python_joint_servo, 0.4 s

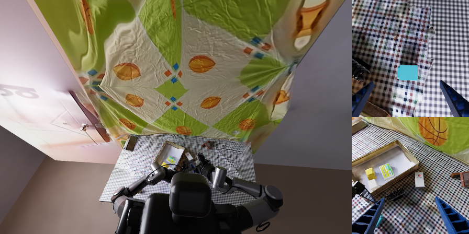R joints -42 -76 48 -144 147 -58 143, 377 -115 268, 61 38 -70, 56 -83 3, 79. L joints -23 33 -38 -110 -125 -70 -52, 286 6 87, 5 -57 -82, -100 -9 0, 101. Camera -62 17 1338, 63 4 -78, 7 -100 1
right.servo_j([-0.730, -1.330, 0.844, -2.515, 2.572, -1.021, 2.498])
right.gripper.move(0.079)
left.servo_j([-0.405, 0.571, -0.664, -1.918, -2.180, -1.214, -0.913])
left.gripper.move(0.101)

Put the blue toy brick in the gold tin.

right.gripper.move(0.080)
left.servo_j([-0.408, 0.560, -0.671, -1.902, -2.187, -1.209, -0.909])
left.gripper.move(0.069)
